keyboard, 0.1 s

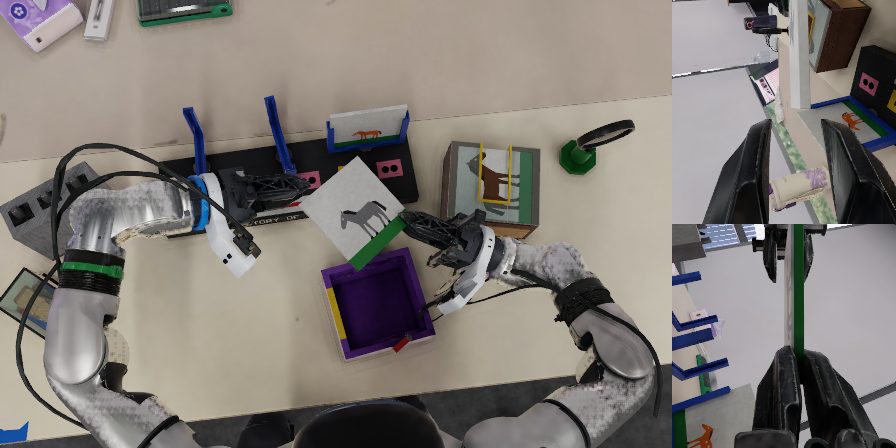R 83 790 234, -91 -30 29, 33 -94 6, 5. L -45 742 256, 90 36 25, -35 93 -6, 28. Camera 958, 0 96 28, 100 0 0

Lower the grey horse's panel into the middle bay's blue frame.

R> x5
